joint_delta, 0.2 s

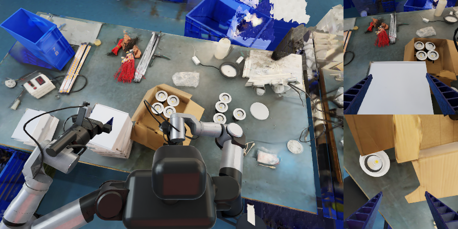R joints -73 -34 53 -116 -75 108 -52, 282 -48 185, 4 3 -100, 80 -60 2, 78. L joints 66 78 102 -141 107 51 74, 342 313 454, 79 -22 -57, -30 -95 -5, 103. Camera 24 6 1213, 39 -2 -92, -1 -100 2

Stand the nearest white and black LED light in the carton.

R448537561532474462536499
